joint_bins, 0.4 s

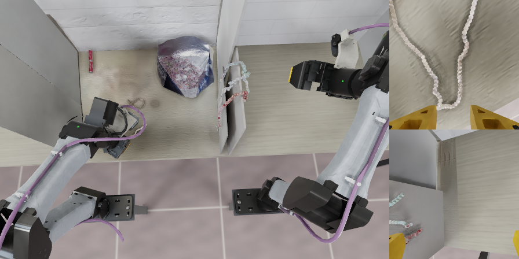R joints -32 80 94 -84 -33 -20, 274 -329 291, 52 31 -79, -1 -93 -37, 93. L joints -17 68 37 -47 0 21, 203 197 54, 21 -6 -97, -61 -79 -8, 24. Camera -28 -31 878, 30 -2 -95, -5 -100 0

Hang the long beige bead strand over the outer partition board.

128 128 128 128 128 128 255 123 157 137 127 128 127 65
